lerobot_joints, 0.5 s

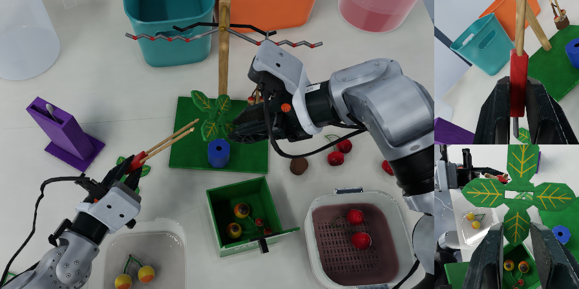R joints -106 -69 69 19 73 55 66, 320 -80 251, 13 80 -59, 90 -34 -27, 22. L joints -29 61 -37 -37 -26 25 19, 329 74 149, 86 -49 -14, -47 -66 -59, 12. Camera 80 -32 682, 45 -4 -89, -9 -100 0
{"right_j1.pos": -106.5, "right_j2.pos": -69.4, "right_j3.pos": 69.2, "right_j4.pos": 19.3, "right_j5.pos": 72.6, "right_j6.pos": 55.1, "right_j7.pos": 65.9, "right_grip.pos": 27, "left_j1.pos": -28.9, "left_j2.pos": 60.9, "left_j3.pos": -36.9, "left_j4.pos": -37.1, "left_j5.pos": -26.2, "left_j6.pos": 25.0, "left_j7.pos": 18.7, "left_grip.pos": 14}

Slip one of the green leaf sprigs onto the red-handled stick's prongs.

{"right_j1.pos": -107.4, "right_j2.pos": -69.7, "right_j3.pos": 67.0, "right_j4.pos": 15.4, "right_j5.pos": 76.3, "right_j6.pos": 57.2, "right_j7.pos": 61.0, "right_grip.pos": 18, "left_j1.pos": -28.9, "left_j2.pos": 60.9, "left_j3.pos": -36.9, "left_j4.pos": -37.1, "left_j5.pos": -26.2, "left_j6.pos": 25.0, "left_j7.pos": 18.7, "left_grip.pos": 6}
